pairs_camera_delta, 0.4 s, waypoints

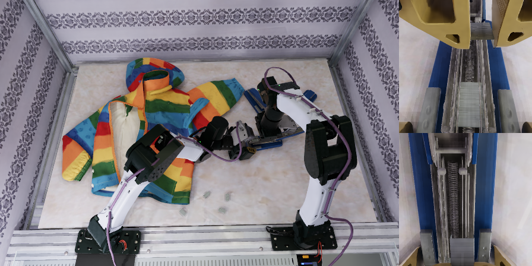R 227 14 1018, -6 53 85, 19 84 -51, 10. L 192 38 1058, 92 3 40, 19 85 -50, 59. Camera 953, -1 -49 -87

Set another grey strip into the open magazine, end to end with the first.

R: position x=-2 y=+1 z=+11 rotation rx=+1.2 ry=-0.5 rz=-0.1 grip=-10 | L: grip=-15
